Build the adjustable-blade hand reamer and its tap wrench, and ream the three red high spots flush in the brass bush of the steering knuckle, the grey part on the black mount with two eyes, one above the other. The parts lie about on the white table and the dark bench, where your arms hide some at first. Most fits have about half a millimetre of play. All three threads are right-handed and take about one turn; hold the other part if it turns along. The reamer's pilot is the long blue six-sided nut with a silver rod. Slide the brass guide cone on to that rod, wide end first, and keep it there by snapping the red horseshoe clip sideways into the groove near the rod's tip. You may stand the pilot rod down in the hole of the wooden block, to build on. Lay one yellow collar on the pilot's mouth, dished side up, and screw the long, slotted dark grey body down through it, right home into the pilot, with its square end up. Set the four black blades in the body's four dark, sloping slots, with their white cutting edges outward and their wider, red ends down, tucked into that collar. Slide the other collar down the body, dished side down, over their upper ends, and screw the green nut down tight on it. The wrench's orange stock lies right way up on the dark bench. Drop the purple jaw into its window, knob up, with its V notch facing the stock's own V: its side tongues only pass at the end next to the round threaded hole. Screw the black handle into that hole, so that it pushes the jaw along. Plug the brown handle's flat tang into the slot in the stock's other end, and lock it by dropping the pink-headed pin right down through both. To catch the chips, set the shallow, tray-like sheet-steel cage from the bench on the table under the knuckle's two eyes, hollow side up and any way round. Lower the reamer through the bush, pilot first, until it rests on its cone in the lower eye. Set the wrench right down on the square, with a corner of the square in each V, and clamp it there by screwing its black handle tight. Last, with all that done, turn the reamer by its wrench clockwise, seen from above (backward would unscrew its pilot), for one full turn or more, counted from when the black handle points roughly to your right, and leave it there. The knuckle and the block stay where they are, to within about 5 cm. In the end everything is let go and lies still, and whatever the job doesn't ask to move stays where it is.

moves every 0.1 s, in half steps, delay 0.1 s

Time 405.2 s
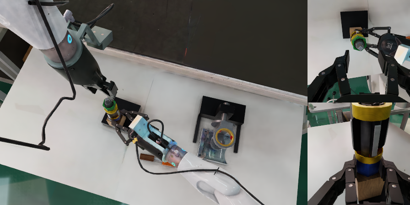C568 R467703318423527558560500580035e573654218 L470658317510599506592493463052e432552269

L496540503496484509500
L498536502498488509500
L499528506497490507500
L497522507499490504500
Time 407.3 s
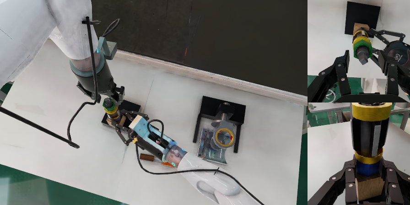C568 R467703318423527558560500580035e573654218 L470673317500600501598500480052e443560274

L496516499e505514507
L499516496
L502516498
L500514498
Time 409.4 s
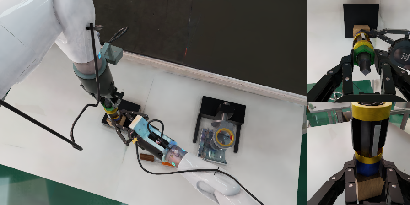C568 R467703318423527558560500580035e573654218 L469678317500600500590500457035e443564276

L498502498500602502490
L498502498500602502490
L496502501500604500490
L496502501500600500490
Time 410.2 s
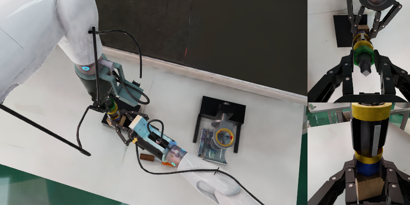C568 R467703318423527558560500580035e573654218 L469679315500600499454499411035e441567277

L497502505502600500490
L497502507502602500490
L497502507502602500490
L497502507502602500490
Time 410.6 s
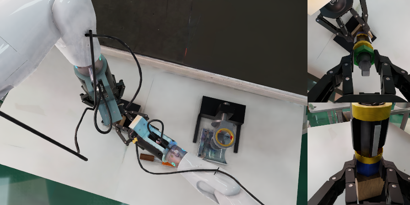C568 R467703318423527558560500580035e573654218 L468679314500600500404500471035e439568277

L500502508502602500490
L500502508502602500490
L501502508502602500490
L501502506502600500490
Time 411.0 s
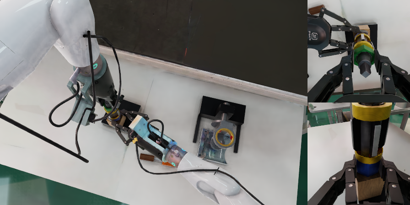C568 R467703318423527558560500580035e573654218 L467679315500600500413500549035e438569277

L503502506502600498490
L503502506502602498490
L503502506500602500490
L505502505500602500490e510498500
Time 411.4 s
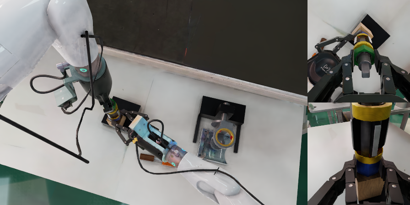C568 R467703318423527558560500580035e573654218 L466680317500600500474500597035e437571278

L505502503502602500490e504496499
L505502503502556498490
L504500501500510498490
L504500501
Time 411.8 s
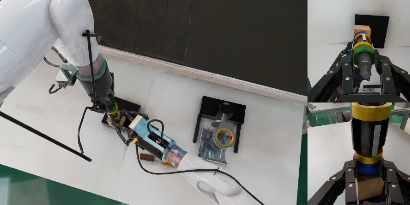C568 R467703318423527558560500580035e573654218 L467680317500600500528500596035e438571278

L505500503
L504500501
L504500501
L504500501
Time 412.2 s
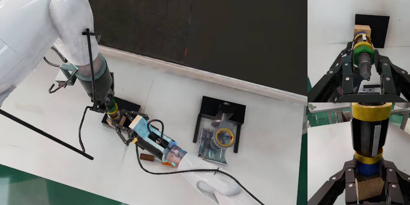C568 R467703318423527558560500580035e573654218 L467680317500600500528500596035e438571278

L504500501
L504500501
L504500501
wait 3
L504500501500500500520
L504500501500500500519
L502500502500500500517
L499498504502500500505
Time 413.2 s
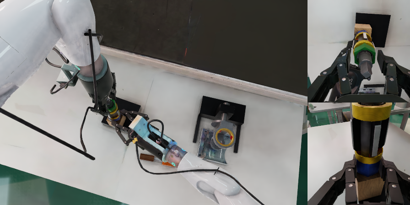C568 R467703318423527558560500580035e573654218 L468680317500600499528501596051e439571278

hold
L496498503
hold
L498498502500452500500
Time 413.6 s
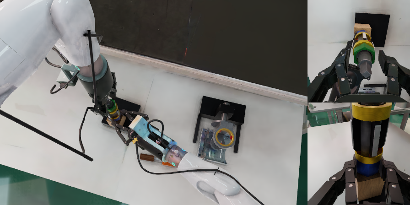C568 R467703318423527558560500580035e573654218 L468680317500600500529500596053e438571278

L498498502500406500500
L502500500500398500500
L502500498500400500500
L502500498500398500500
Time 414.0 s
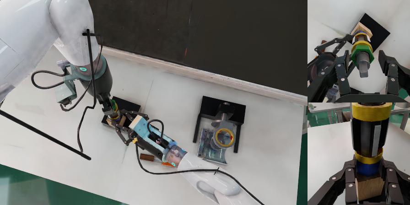C568 R467703318423527558560500580035e573654218 L467680317500600500463500593053e438570278

L502500500500398500500
L502502500500398500500
L502500500500398500500
L502500498500398500500
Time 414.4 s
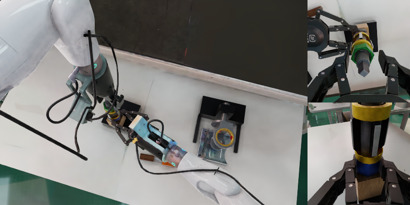C568 R467703318423527558560500580035e573654218 L467680316500600500407500538053e439568277

L502500498500398500500
L502500498500400500500
L502500500500398500500
L502500500500396500500
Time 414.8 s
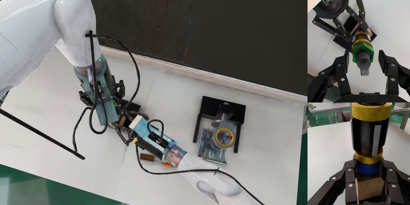C568 R467703318423527558560500580035e573654218 L467680316500600500408500460053e440567277

L502502500500396500500
L502500500500398500500
L502500500500398500500
L502500498500398500500
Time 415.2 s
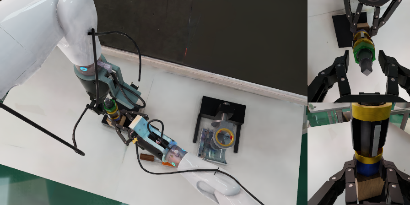C568 R467703318423527558560500580035e573654218 L468680316499600500466500406053e442566276

L502500498500398500500
L502500500500396500500
L502500500500398500500
L502500500500398500500
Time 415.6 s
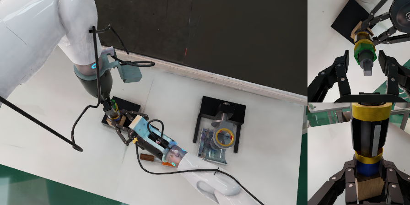C568 R467703318423527558560500580035e573654218 L469680316499600499544500410053e444565276

L502500500500396500500
L502502498500396500500
L502502498500398500500
L502500498500398500500e492500500
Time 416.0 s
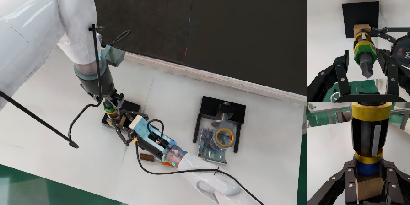C568 R467703318423527558560500580035e573654218 L469680317500600499595500470053e445564275

L502500498500398500500e490500500
L497504494500446500500
L497504494500490500500
L500500498500500500460
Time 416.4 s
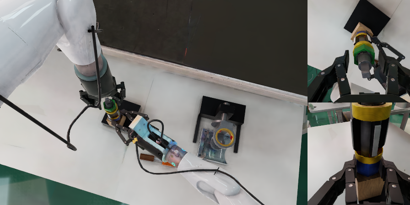C568 R467703318423527558560500580035e573654218 L469680318500600500597500523053e444564275

L500500498498500500460
L500502498498500500460
L499502496500500500466
L499502496500500500466
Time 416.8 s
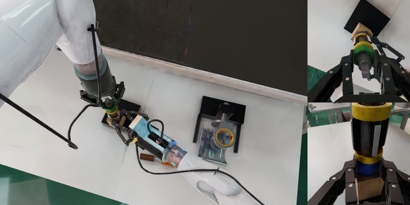C568 R467703318423527558560500580035e573654218 L469680318500600500597500523035e444564275

L500502498498500500466
hold
hold
hold
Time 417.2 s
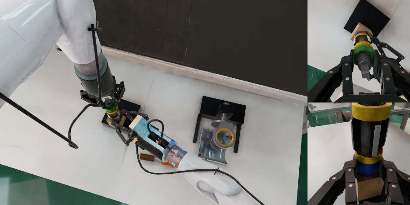C568 R467703318423527558560500580035e573654218 L469680318500600500597500524035e444564275

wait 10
L500502498500546500490
L500502498500594500490
L500502498500604500490
L500502498498604500490
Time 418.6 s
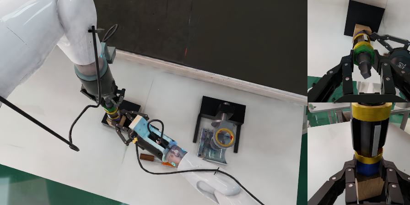C568 R467703318423527558560500580035e573654218 L469680317500600500597500478035e444564276

L498502498498604500490
L498502498500604500490
L496502499500604500490
L496502499500604502490
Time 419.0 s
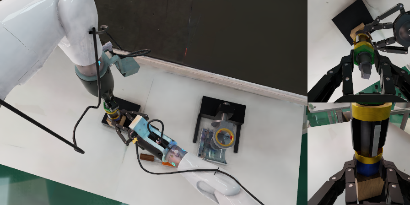C568 R467703318423527558560500580035e573654218 L470680316500600500550500414035e442566276

L496502499500604502490
L496502501500604500490
L494502501500602500490
L494502503500604502490
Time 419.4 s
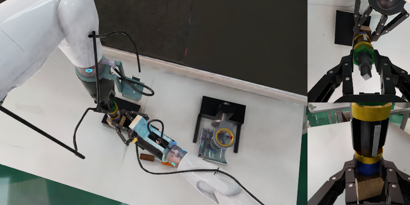C568 R467703318423527558560500580035e573654218 L469681315500600500472500404035e441567277

L494502503500604502490
L494502503500604500490
L495502505500556500490
L497502505502508500490
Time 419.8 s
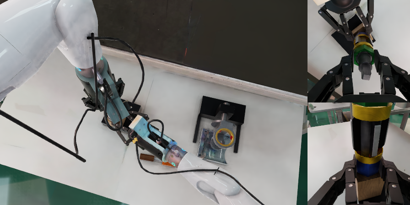C568 R467703318423527558560500580035e573654218 L468681315500600500414500448035e439568277

L497502505
L497502507
L497502507
L497502505
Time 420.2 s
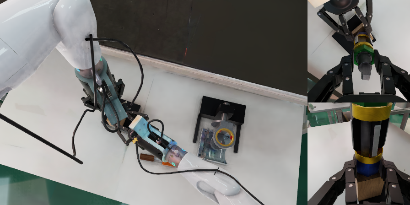C568 R467703318423527558560500580035e573654218 L468681315500600500413500450035e438568277

L497502505
L497502505
L497502505
L497502505
L497502505
L497502505
L497502505
L497502505500534502490
L497504505500568502490
L497504505500542502490
L497502507500508500490
L497502507
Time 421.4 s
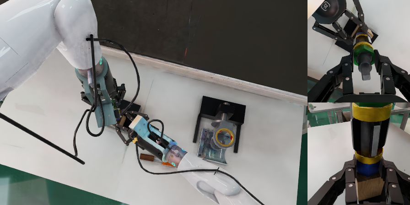C568 R467703318423527558560500580035e573654218 L468681315500600500403500477035e438568277

L497502505
L497502505
L499502506
L499502506
L497502505
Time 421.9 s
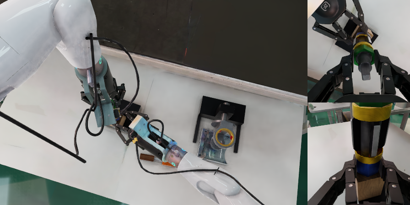C568 R467703318423527558560500580035e573654218 L468681315500600500403500478035e439569277

L497502505
L499502506
L499502506
L497502505
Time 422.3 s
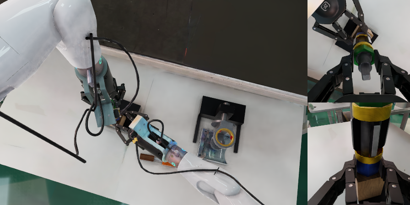C568 R467703318423527558560500580035e573654218 L468681315500600500403500478035e439569277

L497502505
L499504506502534500490
L499504506502570500490
L499504506502544500490
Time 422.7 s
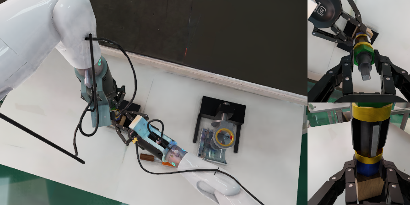C568 R467703318423527558560500580035e573654218 L467681315500600500400500496037e438569277

L499502504500508502463
L499502504500500502463
L499502504500500500464
L499502504
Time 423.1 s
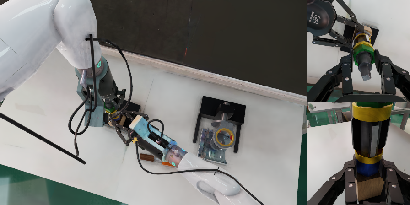C568 R467703318423527558560500580035e573654218 L467681315500600500400500507037e438569277

L499502504
L499502504
L499502504
L499502504
L499502504
L499502504
L499502504
L499502504
L499502504500534500490
L499504504502570500490
L498502502502542500462
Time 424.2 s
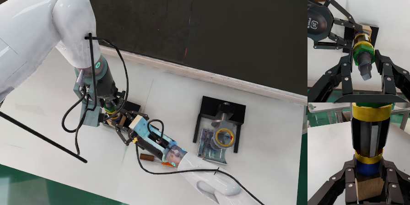C568 R467703318423527558560500580035e573654218 L467681316500600500403500526039e438570277

L500502502500508500461
L498502502500500500461
L498502500500500500461
hold
